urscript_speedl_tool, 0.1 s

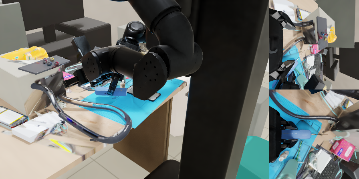R -99 582 1016, -35 94 4, 8 -1 100, 37. L -218 493 918, -50 61 61, 77 0 64, 107. Camera 626, 0 50 87, 100 0 0

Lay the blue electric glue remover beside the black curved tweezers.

speedl(in_tool([-0.006, 0.032, -0.238, -0.01, 0.16, 0.07]), a=5) # right
rq_move(230) # right
speedl(in_tool([0.000, 0.000, 0.000, 0.00, 0.00, 0.00]), a=5) # left
rq_move(0) # left
